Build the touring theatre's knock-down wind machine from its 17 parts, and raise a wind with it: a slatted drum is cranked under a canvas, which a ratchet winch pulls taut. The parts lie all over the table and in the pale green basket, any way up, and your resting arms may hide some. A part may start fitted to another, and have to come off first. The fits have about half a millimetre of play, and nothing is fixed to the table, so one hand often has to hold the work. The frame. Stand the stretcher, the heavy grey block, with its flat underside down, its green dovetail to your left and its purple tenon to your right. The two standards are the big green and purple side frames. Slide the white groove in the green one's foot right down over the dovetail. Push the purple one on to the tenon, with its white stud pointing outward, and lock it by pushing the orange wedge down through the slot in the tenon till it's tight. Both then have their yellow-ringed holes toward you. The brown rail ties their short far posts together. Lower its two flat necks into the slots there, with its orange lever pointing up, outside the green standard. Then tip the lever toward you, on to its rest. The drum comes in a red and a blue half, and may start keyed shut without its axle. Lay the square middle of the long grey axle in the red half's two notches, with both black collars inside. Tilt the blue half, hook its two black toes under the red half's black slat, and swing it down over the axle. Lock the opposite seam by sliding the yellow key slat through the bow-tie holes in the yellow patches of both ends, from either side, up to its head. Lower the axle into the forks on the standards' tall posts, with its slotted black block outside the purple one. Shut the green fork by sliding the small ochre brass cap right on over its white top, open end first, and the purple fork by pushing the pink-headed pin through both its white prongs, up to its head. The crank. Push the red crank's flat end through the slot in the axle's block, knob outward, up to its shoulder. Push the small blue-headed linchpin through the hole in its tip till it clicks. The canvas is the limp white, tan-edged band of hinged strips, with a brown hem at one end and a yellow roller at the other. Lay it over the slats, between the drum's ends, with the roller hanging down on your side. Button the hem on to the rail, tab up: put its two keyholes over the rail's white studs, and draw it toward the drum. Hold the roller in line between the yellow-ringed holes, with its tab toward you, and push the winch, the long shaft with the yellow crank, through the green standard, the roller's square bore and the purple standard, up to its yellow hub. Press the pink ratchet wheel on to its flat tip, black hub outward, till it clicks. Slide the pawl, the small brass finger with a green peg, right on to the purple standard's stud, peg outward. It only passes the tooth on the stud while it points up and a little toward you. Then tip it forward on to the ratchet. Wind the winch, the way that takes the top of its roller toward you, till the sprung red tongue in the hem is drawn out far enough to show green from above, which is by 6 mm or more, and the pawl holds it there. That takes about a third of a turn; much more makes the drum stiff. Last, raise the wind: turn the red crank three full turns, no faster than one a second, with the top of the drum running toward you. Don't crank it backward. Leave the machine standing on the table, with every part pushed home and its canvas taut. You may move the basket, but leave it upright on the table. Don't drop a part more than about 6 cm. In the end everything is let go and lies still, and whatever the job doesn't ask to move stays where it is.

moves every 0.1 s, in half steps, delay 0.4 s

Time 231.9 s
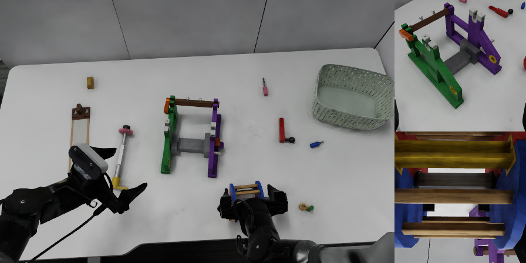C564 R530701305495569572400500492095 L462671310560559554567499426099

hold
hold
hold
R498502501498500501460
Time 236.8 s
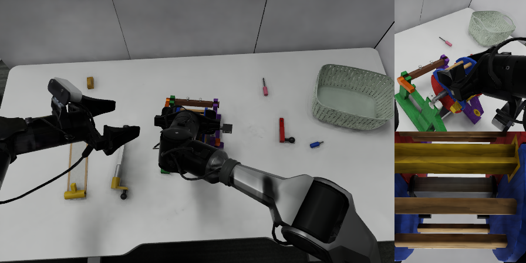C564 R497680348510569572401502512072 L463651330579545542559466427099

hold
hold
hold
hold
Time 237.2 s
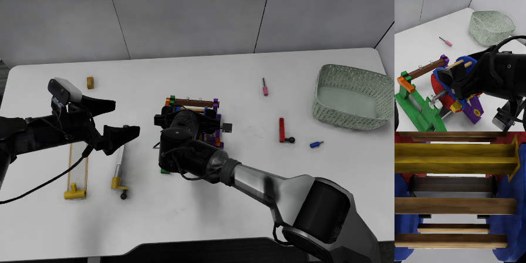C564 R497679348510569572401502512072 L463651330579545542559466427099

R496500498
R490500498500498500490
R493500498
R494502500
R496504498
R496504498
R496504498
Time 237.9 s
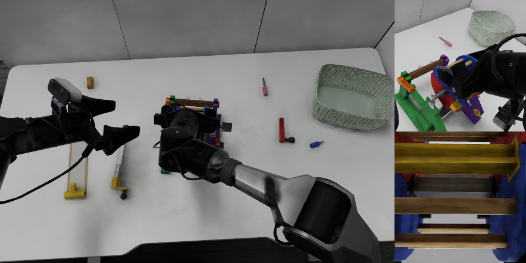C564 R497678348509568572401501512072 L463651330579545542559466427099

R496504498
R496504498
R497506497
R499506498
R500506500
R500504500
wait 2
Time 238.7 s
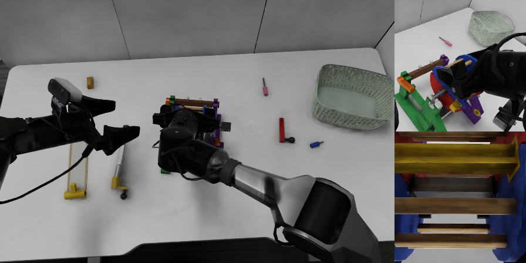C564 R497678348509568573401500512072 L463651330579545542559466427099

hold
R501500502
hold
hold
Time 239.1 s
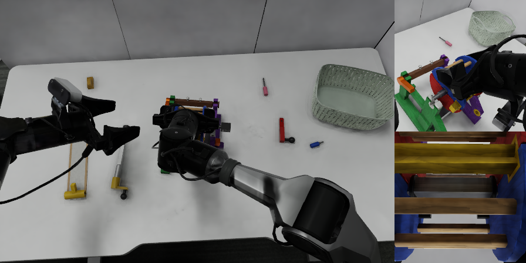C564 R497678348509568572401501512072 L463651330579545542559466427099

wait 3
R501504502498500501490
R501510502
R501512502
R502516499
R504518499
R506520498
R507520499
R507518499
R506520500
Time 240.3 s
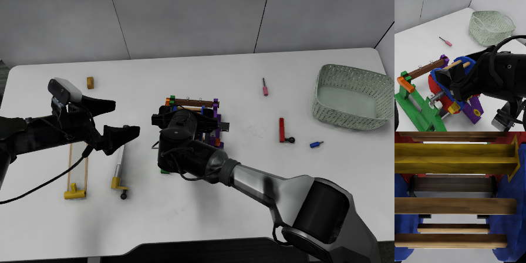C564 R496679348508568573401500510072 L463651330579545542559466427099

R506524500
R507528499
R507534499
R500500500500500500490
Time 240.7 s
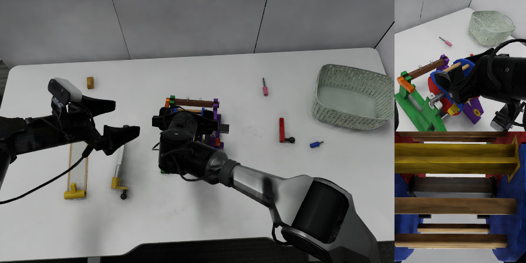C564 R496680348507569572401499511072 L463651330579545542559466427099

hold
hold
R503504500
R503504500
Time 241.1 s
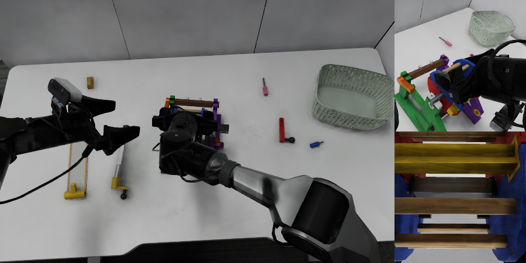C564 R496680348507568573401499511072 L463651330579545542559466427099

R504494499
R506484500
R507486499497502497490
R510492499
R513496500
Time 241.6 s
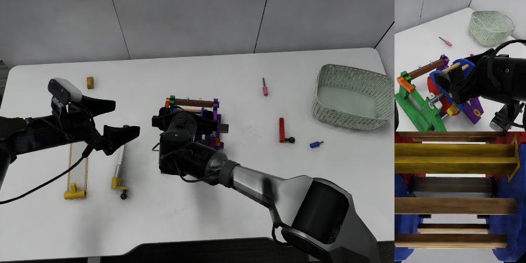C564 R495680348507568573401499511072 L463651330579545542559466427099

R510498499
R510498499
R510498499
R510498499
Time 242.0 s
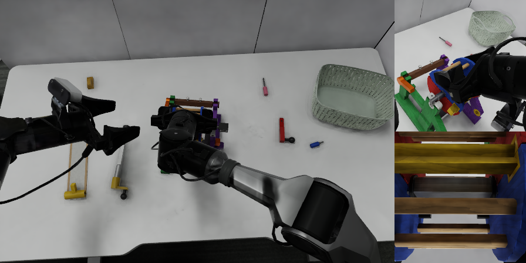C564 R495679348507568573400500510072 L463651330579545542559466427099

R510498499
R507498499
R506498498
R504498499
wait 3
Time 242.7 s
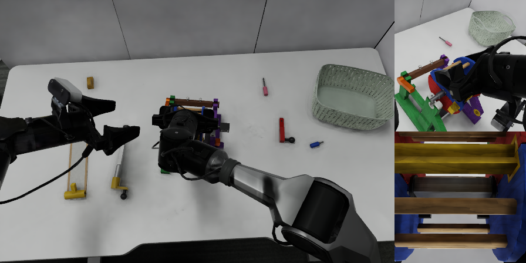C564 R496679348508569572401500511072 L463651330579545542559466427099

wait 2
R499498498
R497496497499500498490
R497496497
R496496498
R492494499
R492494499
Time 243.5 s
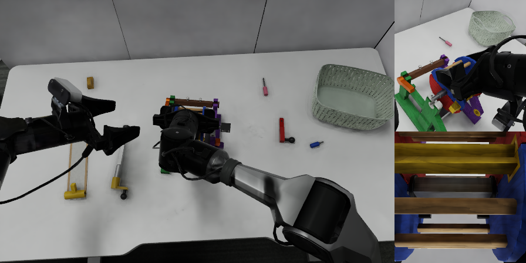C564 R497679348508569572401500511072 L463651330579545542559466427099

R493496501
hold
hold
hold
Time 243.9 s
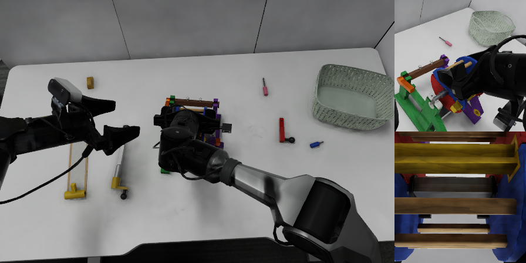C564 R497679348509569572401501512072 L463651330579545542559466427099

R499504498
R499504498
R499504498
hold
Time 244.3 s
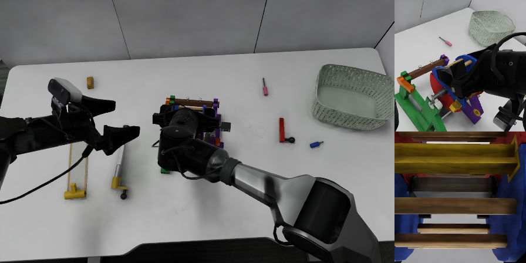C564 R497678348509569572401501512072 L463651330579545542559466427099

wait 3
R499506498
R500510500
R500512500
R500514500
R500516500
R501516502
R501514502
R500514503
R500518503
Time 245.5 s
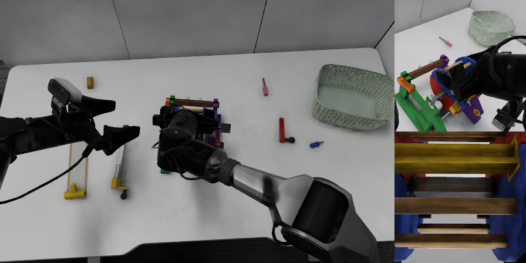C564 R497679348509569571401501512072 L463651330579545542559466427099

R500522503
R501524502
R501526502
R501524502
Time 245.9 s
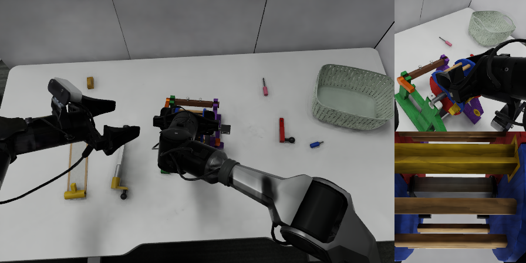C564 R497681348509570571401501512072 L463651330579545542559466427099

R501522502
R501516502
R503512500
R503508500
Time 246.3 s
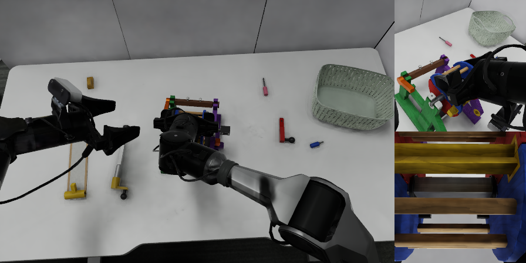C564 R496684348509569572401501512072 L463651330579545542559466427099

R504508502
R501506502
R501508502
R503506500
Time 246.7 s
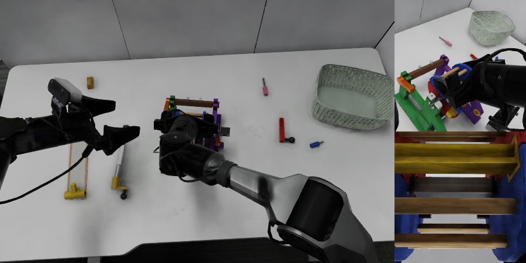C564 R496685348509569572401501512072 L463651330579545542559466427099

R503506500
R501506502
R501506502
R503504500
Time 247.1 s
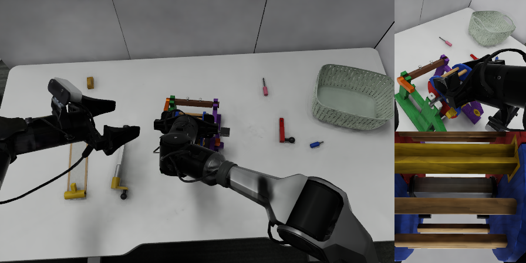C564 R496685348509569572401501512072 L463651330579545542559466427099

R500504500
R500500500
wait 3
R498498501500500500514 L478538524488486510460
R498498501501500502509 L456574551476470518460
R496478480501500502506 L435602569472456526466
R493458458 L425610575474452531486
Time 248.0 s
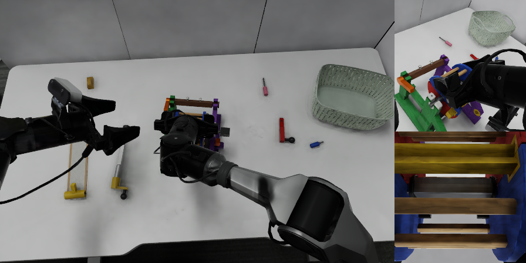C564 R496685348509569572401501512072 L463651330579545542559466427099

R494442444 L418606573478452532500
R498434436498502504500 L415602570481452533500
R519454439487510509500 L408594571487450535500
R535474443476514512500 L404588572492450536500
